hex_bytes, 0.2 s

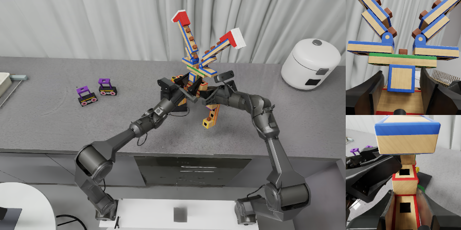R 131 594 504, -59 48 65, 79 20 57, 31. L 85 566 546, 69 -29 66, 63 -21 -75, 54. Camera 870, 0 83 55, 100 0 0

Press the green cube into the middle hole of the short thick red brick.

7F87F9809800800800FFF8028077FD80080080075A
